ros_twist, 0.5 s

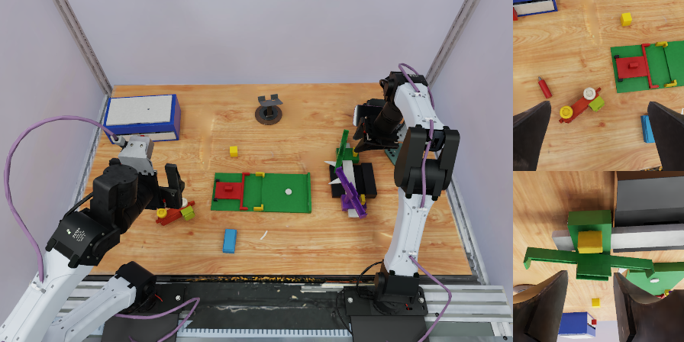R 435 -282 88, -1 16 -99, -100 9 2, 43. L 206 233 257, 87 -18 -46, -16 -98 7, 90. Camera -196 -4 958, 52 2 -85, 1 -100 -2

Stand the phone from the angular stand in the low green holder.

right_twist: {linear: {x: 0.001, y: 0.000, z: 0.003}, angular: {x: 0.00, y: 0.01, z: 0.00}}
right_gripper: {position: 0.044}
left_twist: {linear: {x: 0.000, y: 0.000, z: 0.000}, angular: {x: 0.00, y: 0.00, z: 0.00}}
left_gripper: {position: 0.090}
